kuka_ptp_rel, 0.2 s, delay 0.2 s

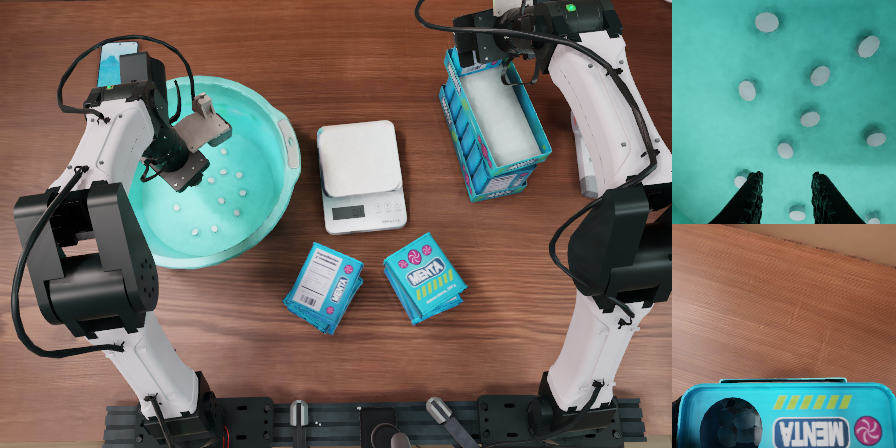R joints 7 121 112 -45 -5 -8, 545 -173 186, 57 16 -81, 27 -96 0, 87. L joints 7 116 83 -54 3 53, 385 290 51, 6 -7 -100, -71 -71 0, 22. Camera 25 43 903, 30 1 -95, -1 -100 -2

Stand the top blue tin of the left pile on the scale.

R: PTP_REL {A1 -0.33, A2 1.18, A3 7.08, A4 -6.50, A5 -0.08, A6 1.58}
R: GRIP(88.2)
